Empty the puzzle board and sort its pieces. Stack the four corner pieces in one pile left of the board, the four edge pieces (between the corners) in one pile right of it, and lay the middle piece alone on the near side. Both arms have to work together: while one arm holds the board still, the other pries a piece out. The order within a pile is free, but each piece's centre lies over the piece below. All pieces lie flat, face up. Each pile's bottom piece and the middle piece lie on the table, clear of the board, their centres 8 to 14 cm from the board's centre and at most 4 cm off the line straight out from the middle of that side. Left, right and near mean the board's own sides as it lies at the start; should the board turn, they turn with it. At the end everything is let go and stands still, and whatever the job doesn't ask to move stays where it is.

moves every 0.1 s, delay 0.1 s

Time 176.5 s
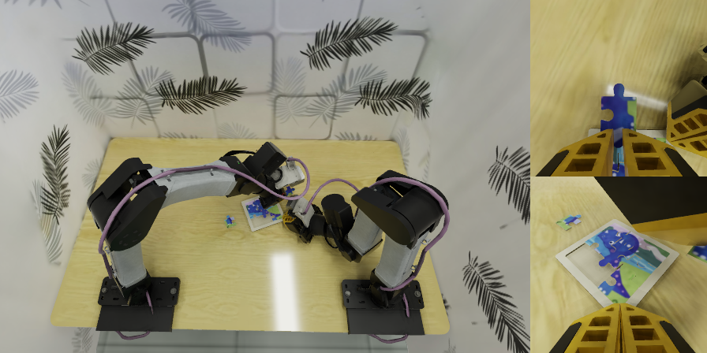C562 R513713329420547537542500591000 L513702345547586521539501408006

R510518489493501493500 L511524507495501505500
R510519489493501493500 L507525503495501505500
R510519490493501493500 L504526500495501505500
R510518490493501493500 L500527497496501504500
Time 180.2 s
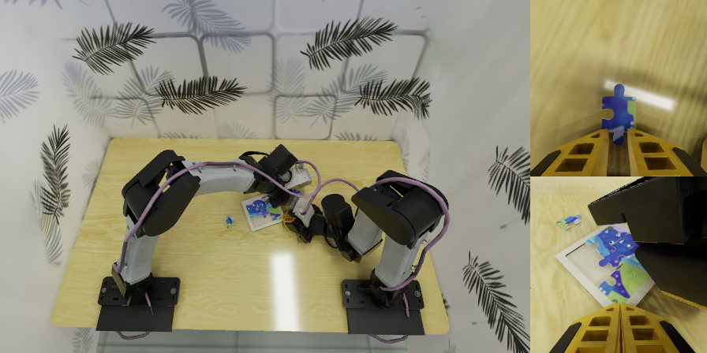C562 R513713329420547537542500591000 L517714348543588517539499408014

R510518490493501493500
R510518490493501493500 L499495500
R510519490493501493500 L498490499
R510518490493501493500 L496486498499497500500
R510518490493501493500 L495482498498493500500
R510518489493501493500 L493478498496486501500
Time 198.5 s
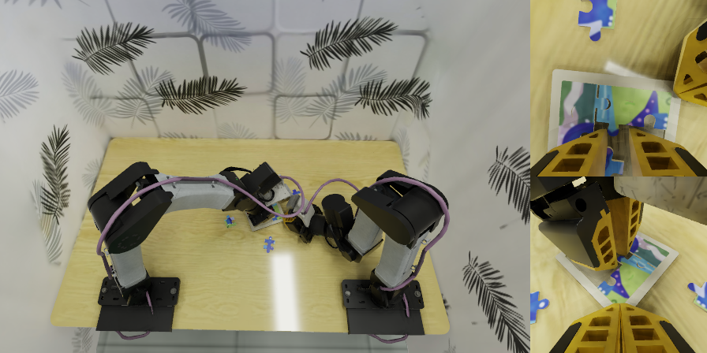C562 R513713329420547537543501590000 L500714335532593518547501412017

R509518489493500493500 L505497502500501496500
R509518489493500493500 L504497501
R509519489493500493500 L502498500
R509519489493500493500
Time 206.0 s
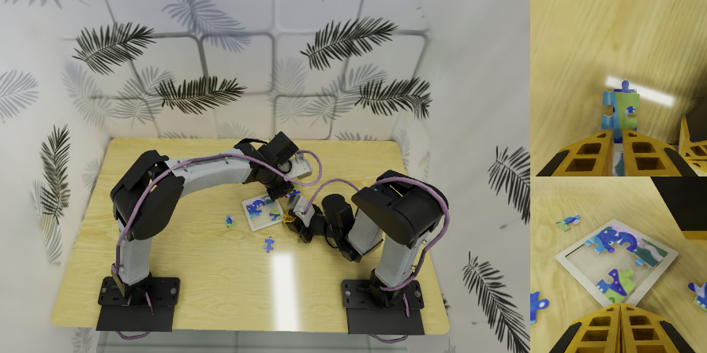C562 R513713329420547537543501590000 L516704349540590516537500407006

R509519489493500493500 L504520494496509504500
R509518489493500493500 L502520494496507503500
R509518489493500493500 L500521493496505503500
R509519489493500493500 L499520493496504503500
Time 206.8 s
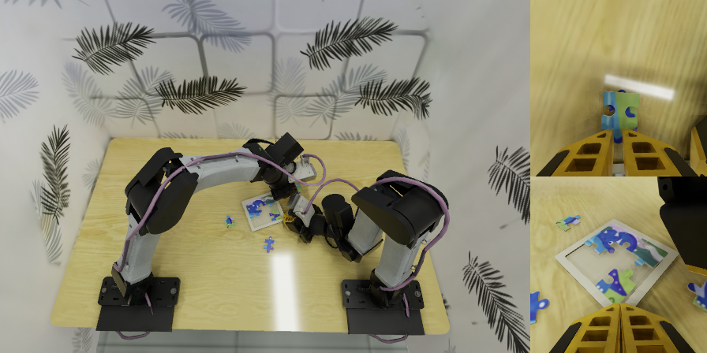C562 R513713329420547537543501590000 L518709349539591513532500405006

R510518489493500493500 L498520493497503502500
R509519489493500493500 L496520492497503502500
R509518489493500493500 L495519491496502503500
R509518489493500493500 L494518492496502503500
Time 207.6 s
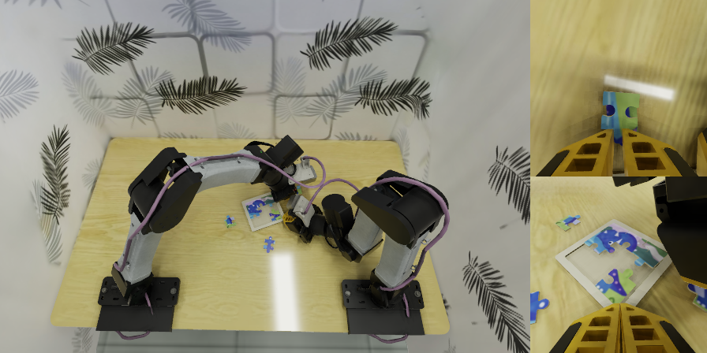C562 R513713329420547537543501590000 L518713348539592511531499405006

R509518489493500493500 L499503497
R509518489493500493500 L499499498
R509519489493500493500
R509519489493500493500
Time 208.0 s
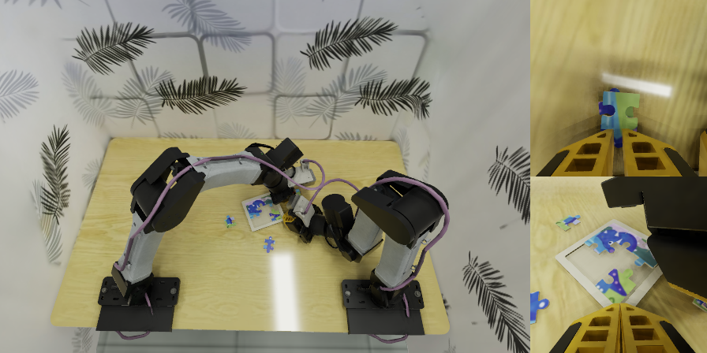C562 R513713329420547537543501590000 L518714348539592510529498404006

R510518489493500493500
R510518489493500493500 L499499499500500500512
R509519489493500493500 L499499500500500500512
R509519489493500493500 L500499500500499500508
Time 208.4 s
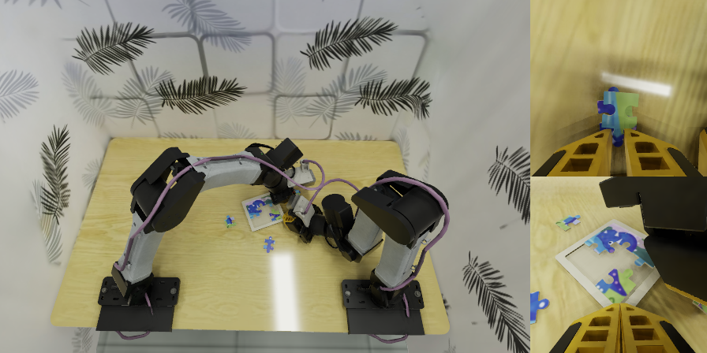C562 R513713329420547537543501590000 L517714347538592509529497404017

R509518489493500493500 L500498500
R509518489493500493500 L500498501
R509518489493500493500 L500498501
R509519489493500493500 L495488499
R509519489493500493500 L490477498
R509518489493500493500 L479472493500499503500
R509518489493500493500 L471466491499498506500
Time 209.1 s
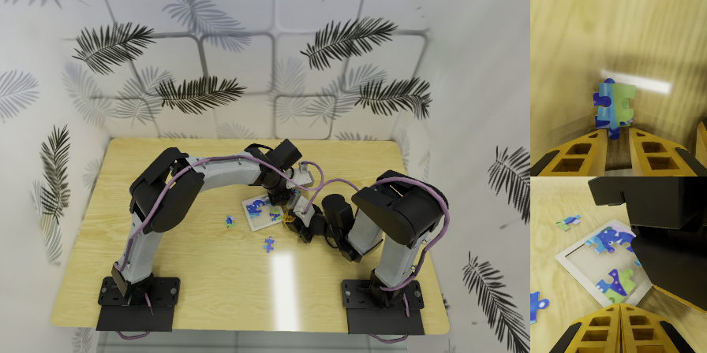C562 R513713329420547537543501590000 L515714346536593508529497404017

R509519489493500493500 L464472486497496512500
R509519489493500493500 L458482482495495519500
R510519489493500493500 L458495477493493524500
R509518489493500493500 L463499476493493525500
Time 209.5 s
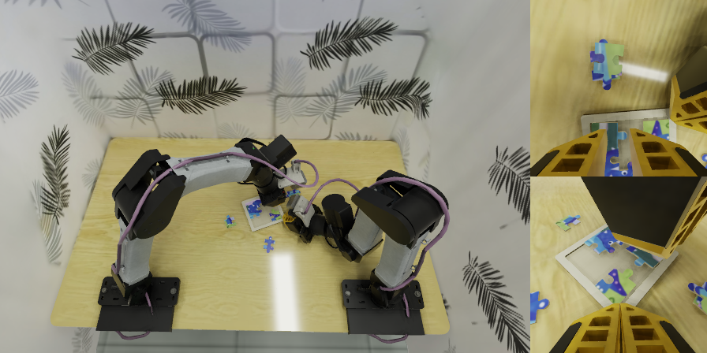C562 R513713329420547537543501590000 L504707340523597503532496406017

R509519489493500493500 L474497482496494519500
R509518489493500493500 L482502485497495516500
R509518489493500493500 L485508489498495513500
R509518489493500493500 L487511492498495512500
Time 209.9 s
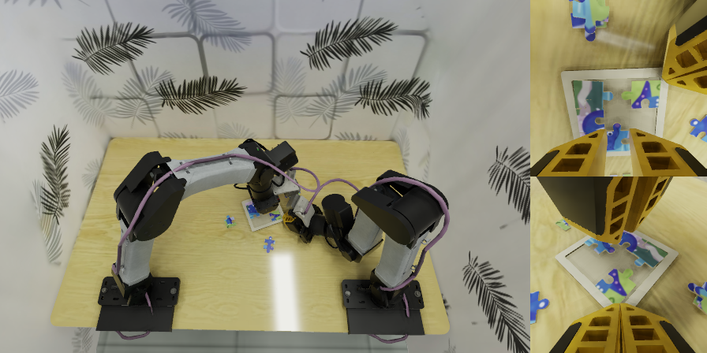C562 R513713329420547537543501590000 L499707335508600500537497407017

R509519489493500493500 L491511494498497509500
R510518489493500493500 L494511496499498507500
R509518489493500493500 L496510498499499505500
R509518489493500493500 L497511498500499504500
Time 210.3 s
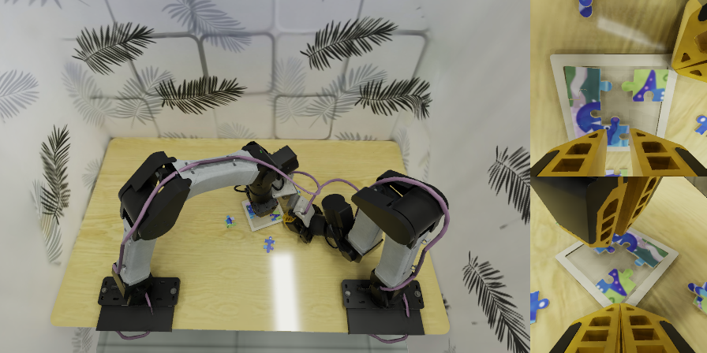C562 R513713329420547537543501590000 L497709334503600499539498408017

R509518489493500493500 L498512499500500503500
R509518489493500493500 L498513499500500503500
R509519489493500493500 L498515499500500503500
R509518489493500493500 L498514499500500503500
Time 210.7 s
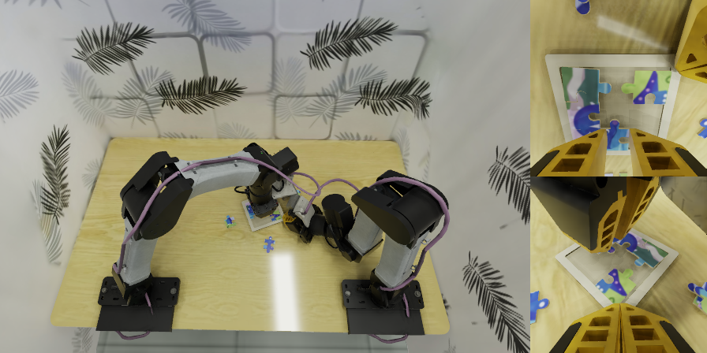C562 R513713329420547537543501590000 L497711334503600499539498408017

R509518490493501493500 L498511499
R509518490493500493500 L498508500
R510519490493501493500 L498507500
R510518490493501493500 L498507500
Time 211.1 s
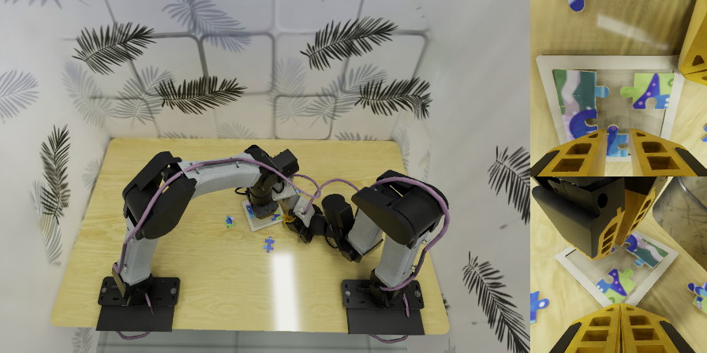C562 R513713329420547537543501590000 L497712334502600499539498408017

R509518489493500493500 L497506500
R510518490493500493500 L498504500
R510518490493500493500 L498501501
R509518489493500493500
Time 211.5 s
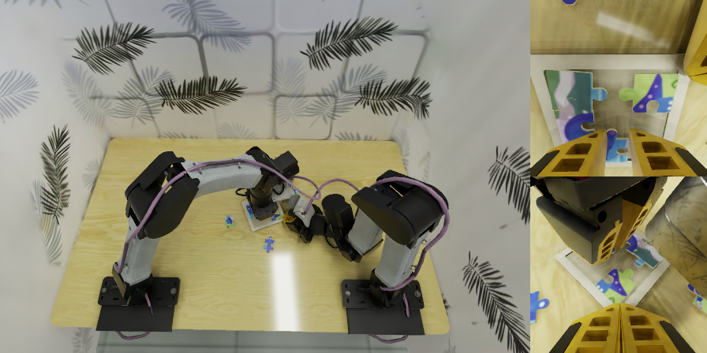C562 R513713329420547537543501590000 L497714334501600498539498408017

R509519489493500493500
R509518489493500493500
R509518489493500493500 L499499501500498500500
R509518489493500493500 L499498502
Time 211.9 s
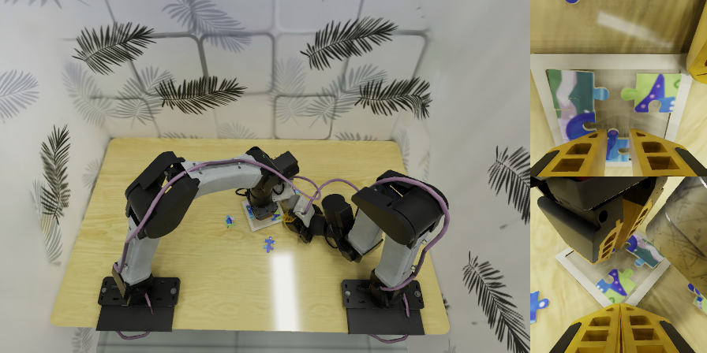C562 R513713329420547537543501590000 L496714334500600499539499408017

R509518489493500493500 L499499501
R509519489493500493500 L499501501
R509519489493500493500
R509518489493500493500
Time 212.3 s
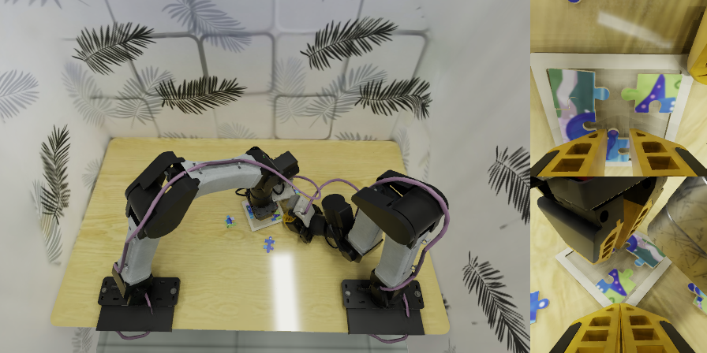C562 R513713329420547537543501590000 L496714334500600499540499408017

R509518489493500493500
R509518489493500493500
R509518489493500493500
R509518489493500493500
R509518489493500493500
R509519489493500493500
R509518490493501493500 L500503500
R510518489493500493500 L500506500
R510518490493501493500 L500507500500500501500
R510519490493501493500 L500505500
R509518489493500493500 L500503500
R510518489493500493500 L500503500
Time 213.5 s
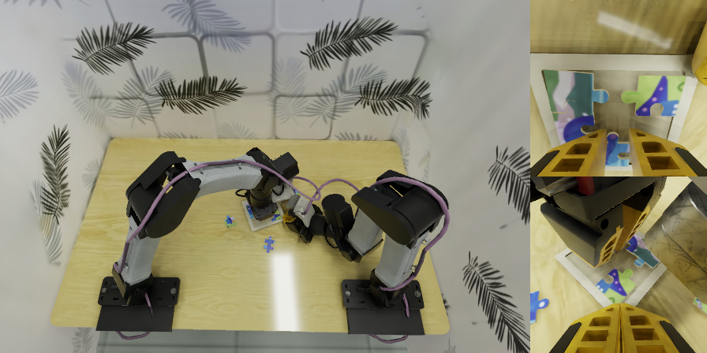C562 R513713329420547537543501590000 L496715334500600499540499408017

R509518490493500493500 L500503501
R509519489493500493500 L500503501500499501496
R509519489493500493500 L500503501
R509518489493500493500 L500503500
R509518489493500493500 L500503500
R509518489493500493500 L500503500
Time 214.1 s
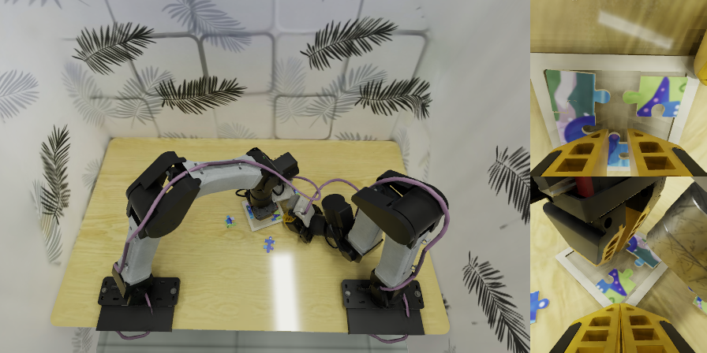C562 R513713329420547537543501590000 L496715334500600499541499409014

R509519489493500493500 L500503500
R509518489493500493500 L500503500499500500492
R509518489493500493500 L500503500499500500492
R509518489493500493500 L500503499
R509518489493500493500 L500503499
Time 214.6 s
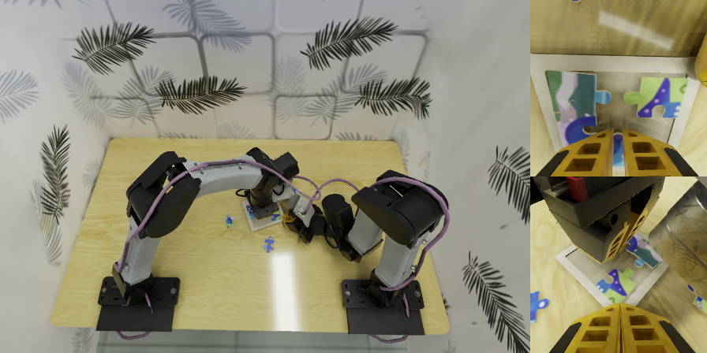C562 R513713329420547537543501590000 L496715334500600499541499409006

R509518489493500493500 L500503499
R509518489493500493500 L500503499
R509518489493500493500 L500503499
R510519489493500493500 L500503499
R510518490493501493500 L500503499
R509518489493500493500 L500503499
R509518489493500493500 L500503499
R509518489493500493500 L500503499
R509518489493500493500 L500502499
R509518489493500493500 L500503499
R510519489493500493500 L500498499
R509518489493500493500 L500493500500500500500
R509518489493500493500 L500487500
R509518489493500493500 L500481500
R509518489493500493500 L500481500
R509518489493500493500 L500483500
R509518489493500493500 L500485500
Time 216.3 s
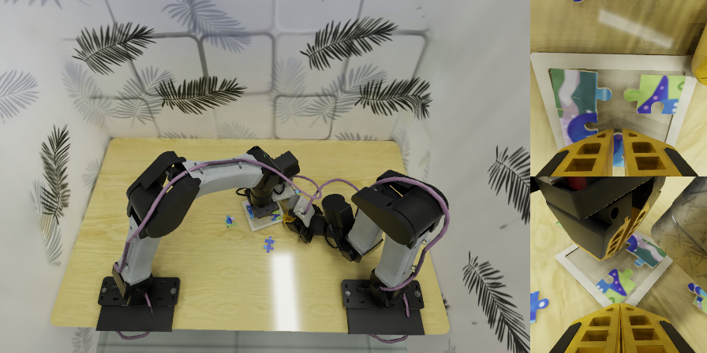C562 R513713329420547537543501590000 L496714334499600499541499409006

R510518490493501493500 L501486500
R509518489493500493500 L502486501
R509518489493500493500 L503486501
R509518490493500493500 L503487501
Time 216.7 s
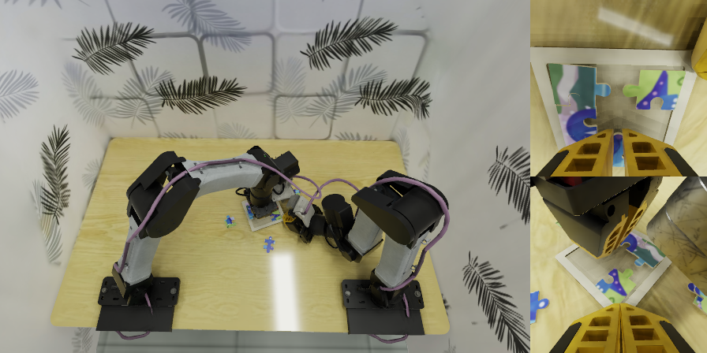C562 R513713329420547537543501590000 L496714334498600498541499409006

R510518490493501493500 L503488501
R509518489493500493500 L502490501
R509518489493500493500 L502491501
R509518489493500493500 L502493501
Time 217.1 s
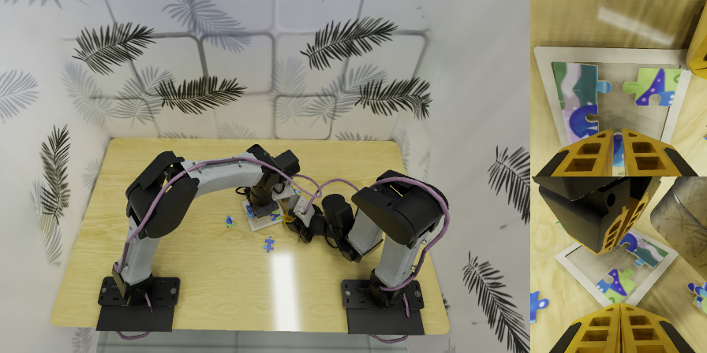C562 R513713329420547537543501590000 L496712334498600498541499409006

R510519489493501493500 L502496501
R509518489493500493500
R510518490493501493500
R510518490493501493500
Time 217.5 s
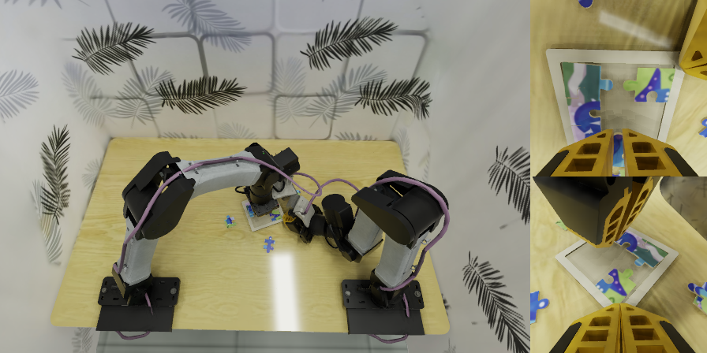C562 R513713329420547537543501590000 L496710334500600499541500409006

R510518490493501493500 L502496502
R510518490493500493500 L504492505
R510518490493500493500 L508489510500497500500
R509518489493500493500 L510491514499493501500
R509518489493500493500 L512497517498486503500
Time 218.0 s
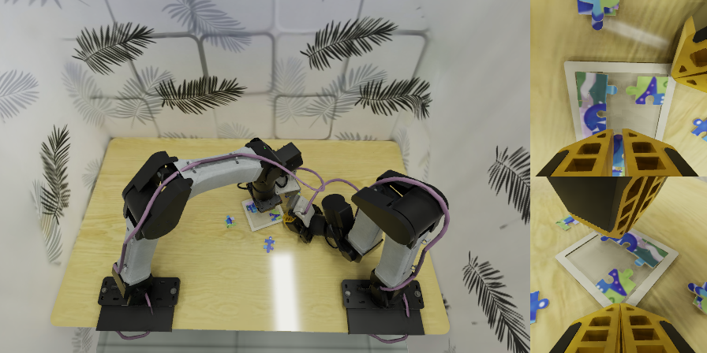C562 R513713329420547537543501590000 L500705337503600502542500409006

R509518489493500493500 L511506518496480504500
R509518489493500493500 L511514518495476506500
R509518489493500493500 L512516518494475506500
R509518489493500493500 L516516518495474506500
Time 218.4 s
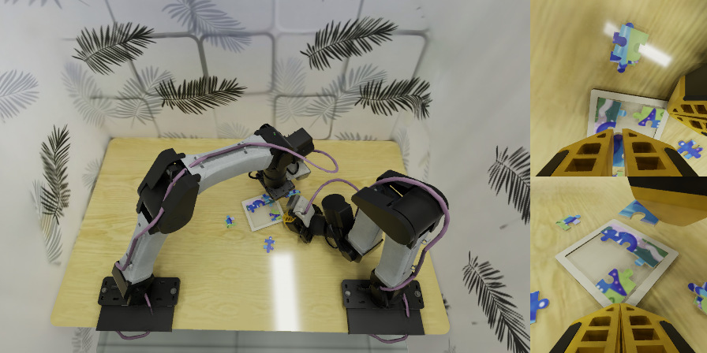C562 R513713329420547537543501590000 L509701345505600503559500419006

R509518489493500493500 L518517516495473505500
R509518489493500493500 L516520513494473506500
R509518489493500493500 L515522510494473506500
R509518489493500493500 L513525505493473507500
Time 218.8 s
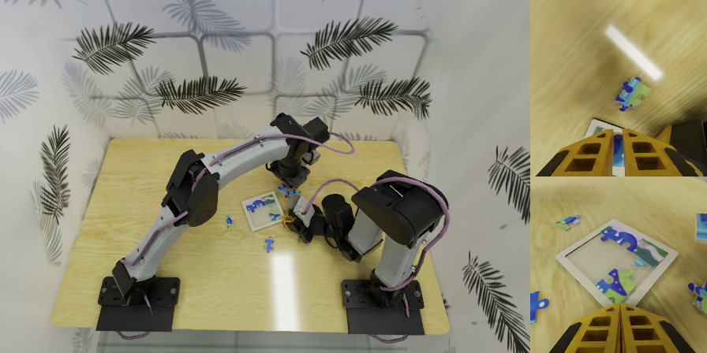C562 R513713329420547537543501590000 L518700351506600504575498434006

R509518489493500493500 L509527501493474507500
R509518489493500493500 L500526496493480508500
R509518489493500493500 L494528491492484509500
R509518489493500493500 L492529489492487509500
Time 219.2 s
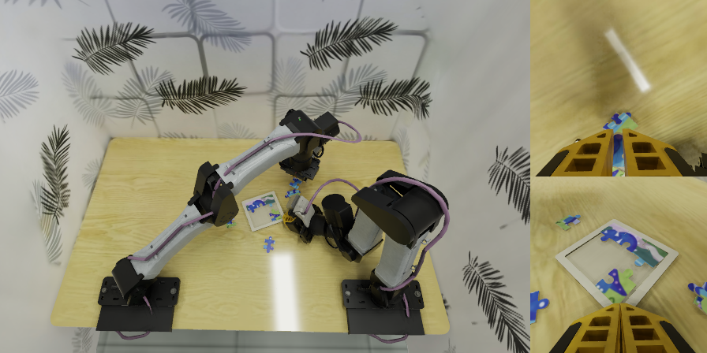C562 R513713329420547537543501590000 L524702356507600505588496453006

R509518489493500493500 L496529492494491508500
R510518490493501493500 L497531494495494506500
R510518490493501493500 L498532496495497506500
R510518490493501493500 L498531496496499506500
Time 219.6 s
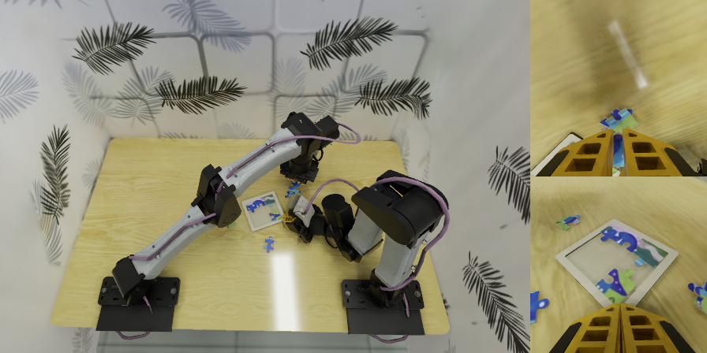C562 R513713329420547537543501590000 L523705354504600503592497461006

R509518489493500493500 L498530497496499505500
R509518489493500493500 L498530497497500504500
R510518490493500493500 L498529497497500504500
R510518490493501493500 L499527498497500504500
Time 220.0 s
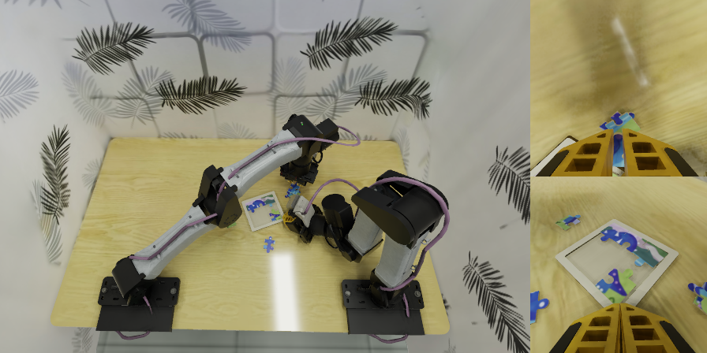C562 R513713329420547537543501590000 L523707354502600501592498462006

R509519489493500493500 L499525498498500503500
R509519489493500493500 L499524498498500503500
R509518489493500493500 L499524498498500503500
R509518489493500493500 L499524498498500503500
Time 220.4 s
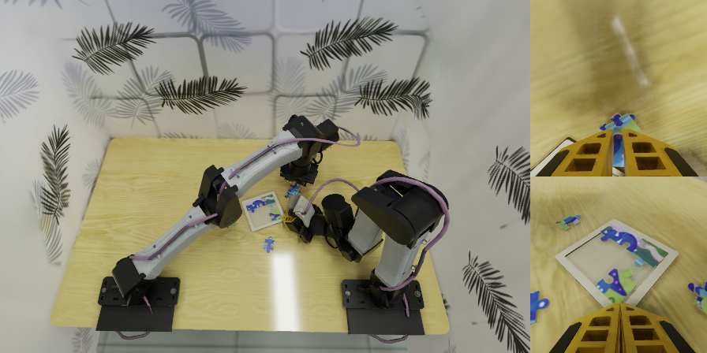C562 R513713329420547537543501590000 L523708354502600501592499462006

R509518489493500493500 L498521498498500503500
R509518489493500493500 L498514498
R509518489493500493500 L499506498
R509518489493500493500
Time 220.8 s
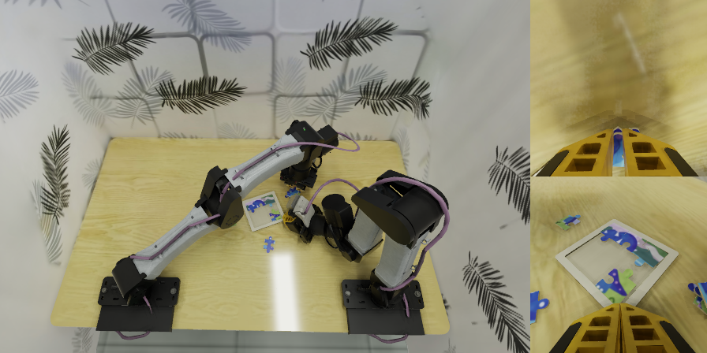C562 R513713329420547537543501590000 L523714353499600499592501462006

R509518489493500493500 L501495501
R509518489493500493500 L501495500
R509518490493500493500 L501495500
R510519490493501493500 L501495501
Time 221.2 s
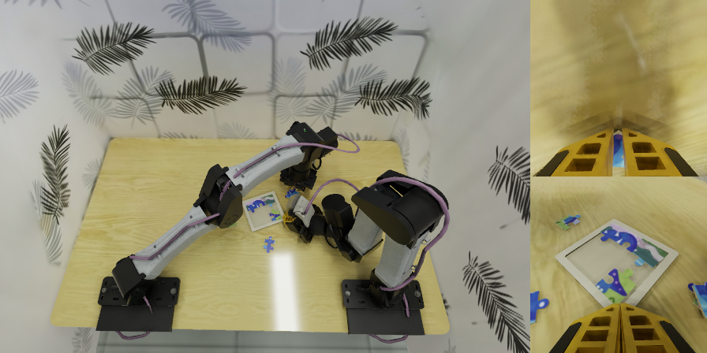C562 R513713329420547537543501590000 L522715353499600499592501462006

R509518489493500493500 L501495500
R509518489493500493500 L501495500
R509518489493500493500 L501495500500500499511
R509518490493501493500 L501496500500500499511
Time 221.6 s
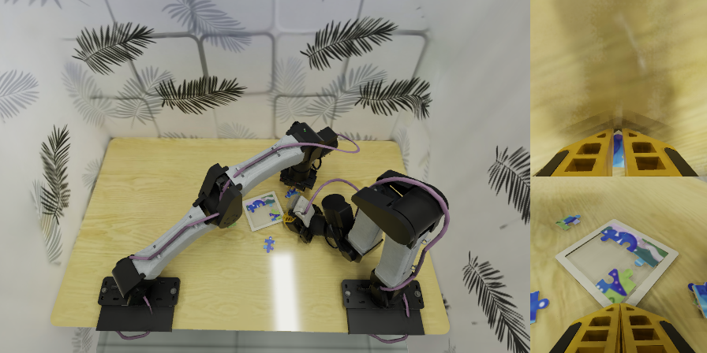C562 R513713329420547537543501590000 L522715353499600499592501462008

R509518489493500493500 L500495501500500499508
R510518490493501493500 L500496500
R510518490493501493500 L501496500
R510518490493501493500 L500496500
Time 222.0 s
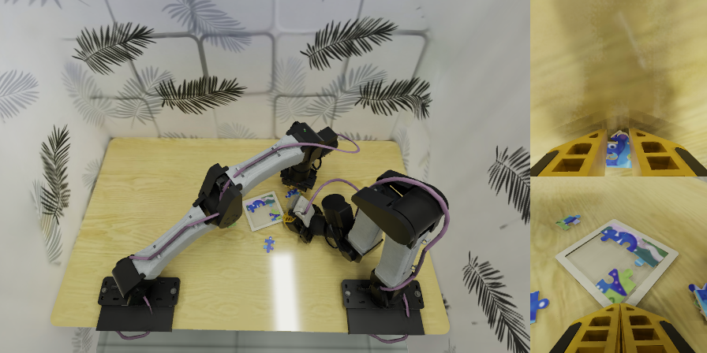C562 R513713329420547537543501590000 L522715353499600499592501462017

R510518490493500493500 L497489500
R510518490493500493500 L494482499
R509518489493500493500 L487478496500497500500
R509518489493500493500 L481478494501493499500
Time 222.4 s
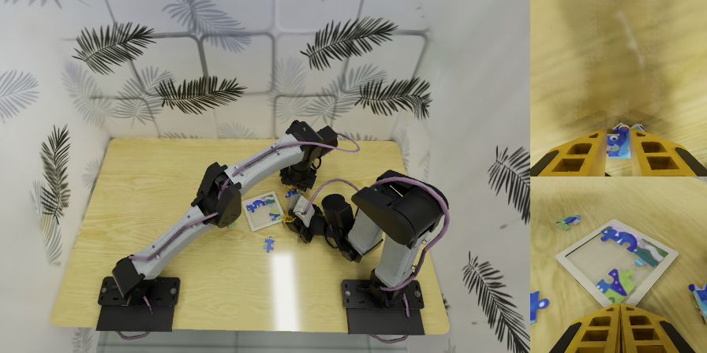C562 R513713329420547537543501590000 L521711352498600498593501462017

R509518489493500493500 L475482491501486499500
R509518489493500493500 L474485493502480497500
R509518489493500493500 L473491494503476496500
R509519489493500493500 L471496494503474497500
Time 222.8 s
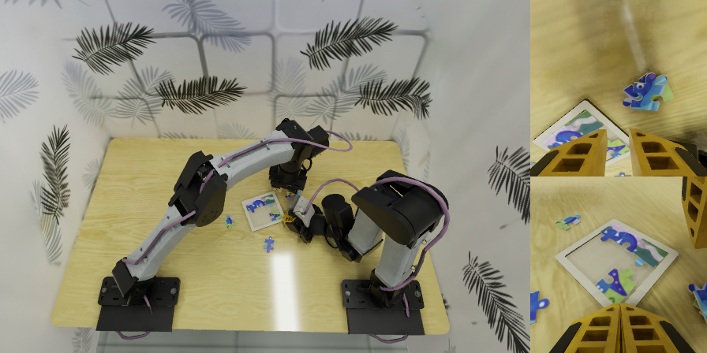C562 R513713329420547537543501590000 L511705345497600497597502475017

R509518489493500493500 L470500491503473497500
R509518489493500493500 L472502489503472497500
R509518489493500493500 L473504486502472498500
R509518489493500493500 L475506487502472498500
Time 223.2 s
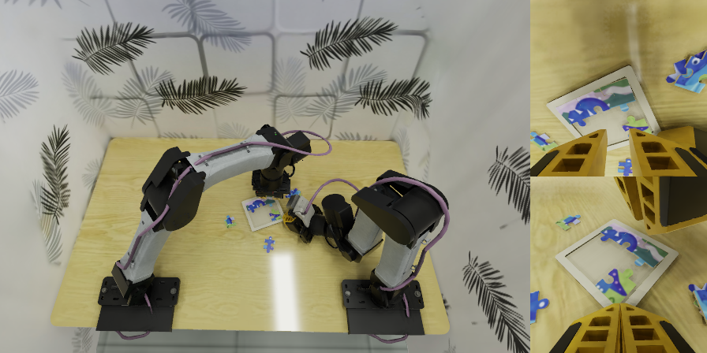C562 R513713329420547537543501590000 L500704339497600498600503500017

R509518489493500493500 L484506494502479498500
R509519489493500493500 L486509494502479498500
R509518489493500493500 L488510494501478498500
R509518489493500493500 L487510494500482500500
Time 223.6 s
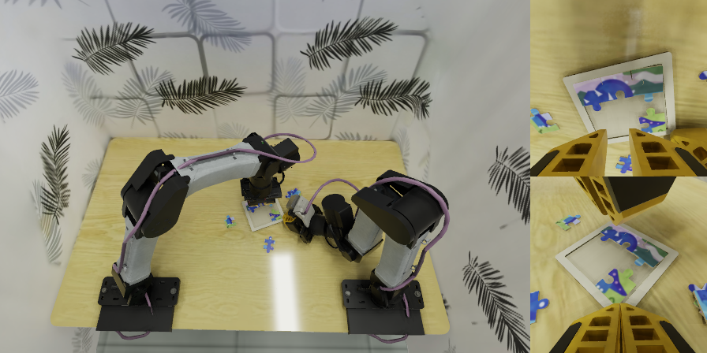C562 R513713329420547537543501590000 L496705336499600499598501517017

R510518490493501493500 L491511496500484500500
R510518490493501493500 L493513498501486499500
R509518489493500493500 L493513498500489500500
R509518489493500493500 L494512499500492500500
